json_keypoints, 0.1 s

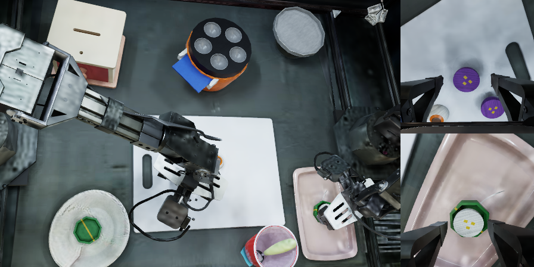R -180 -305 34, -1 1 -100, 47 -88 -1, 51. L -95 50 41, 0 0 -100, 47 88 0, 66. Camera -249 213 854, 30 -24 -92, -7 -97 23
{"right": {"points": [-178.1, -305.4, 154.4, -196.3, -273.3, 34.8, -163.0, -335.8, 34.0]}, "left": {"points": [-95.8, 49.8, 161.3, -74.9, 87.8, 41.4, -115.6, 12.1, 41.1]}}

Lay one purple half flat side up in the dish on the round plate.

{"right": {"points": [-178.0, -305.5, 154.4, -196.8, -272.4, 34.9, -162.5, -336.7, 33.9]}, "left": {"points": [-92.5, 48.1, 148.7, -71.7, 85.3, 28.5, -112.6, 9.2, 28.9]}}
